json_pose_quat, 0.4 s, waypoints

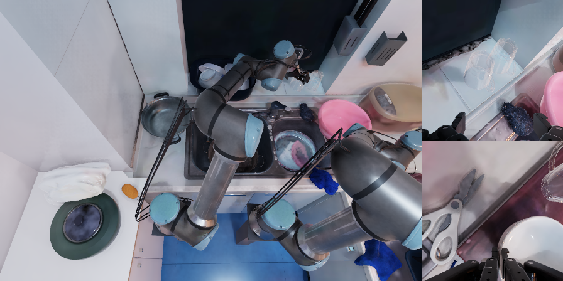R 205 -714 42, -10 -15 -98, -61 -77 18, 7. L 675 -377 170, 28 -50 -82, -60 -76 26, 88. Camera -168 42 1004, 48 1 -87, 4 -100 1
{"right": {"position": [0.205, -0.714, 0.042], "rotation": [0.089, 0.940, -0.329, -0.023], "gripper": 0.007}, "left": {"position": [0.675, -0.377, 0.170], "rotation": [0.207, 0.912, -0.277, 0.218], "gripper": 0.088}}

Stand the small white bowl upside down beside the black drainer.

{"right": {"position": [0.262, -0.620, 0.111], "rotation": [-0.086, 0.955, -0.283, -0.033], "gripper": 0.000}, "left": {"position": [0.539, -0.289, 0.207], "rotation": [0.316, 0.910, -0.247, 0.107], "gripper": 0.087}}
